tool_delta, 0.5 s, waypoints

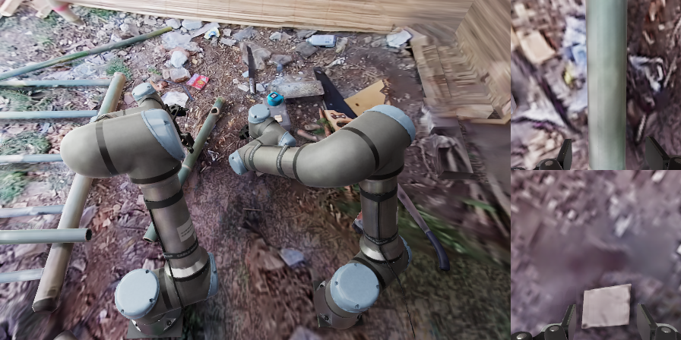R 31 1040 736, 3 100 0, 84 -2 54, 58. L -282 999 786, 30 95 -9, 91 -31 -27, 69. Camera 1070, 1 82 57, 100 -1 0

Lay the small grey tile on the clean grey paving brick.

R498501522499503503499 L500500500500500500501
